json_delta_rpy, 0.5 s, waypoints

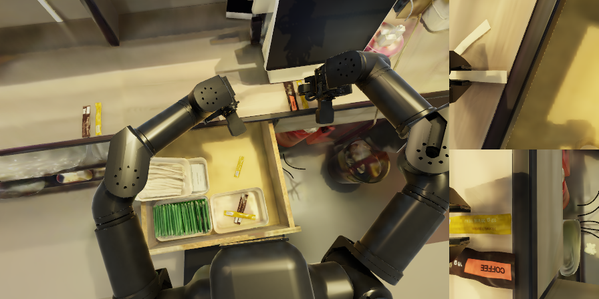R 589 -339 21, 36 0 -93, 2 100 0, 27. L 583 16 18, 32 13 -94, -37 93 0, 10. Camera 202 32 772, 26 -4 -96, -15 -99 0

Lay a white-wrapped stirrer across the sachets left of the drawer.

{"right": {"position": {"x": -6.8, "y": 63.6, "z": 51.3}, "rotation": {"roll": 7.5, "pitch": 8.4, "yaw": -25.5}}, "left": {"position": {"x": -6.7, "y": 75.3, "z": 57.4}, "rotation": {"roll": -1.7, "pitch": -1.6, "yaw": 12.9}, "grip": 0.05}}
